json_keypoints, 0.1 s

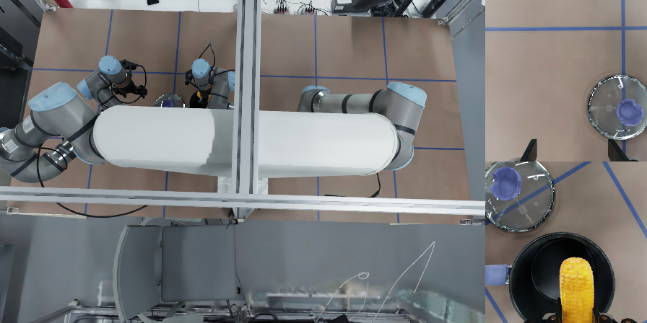R 399 182 132, 0 -1 -100, 86 -51 0, 35. L 385 544 169, 0 0 -100, -1 -100 0, 87. Camera -248 11 1616, 21 -1 -98, 2 -100 1
{"right": {"points": [399.1, 183.5, 252.0, 375.5, 196.2, 131.9, 422.4, 168.3, 132.2]}, "left": {"points": [385.4, 544.3, 288.9, 384.7, 490.3, 169.1, 386.2, 597.3, 168.7]}}

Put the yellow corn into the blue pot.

{"right": {"points": [390.6, 203.8, 253.8, 382.1, 208.0, 133.7, 399.3, 197.8, 133.8]}, "left": {"points": [385.6, 543.9, 288.8, 384.8, 490.0, 168.9, 386.1, 597.1, 168.7]}}
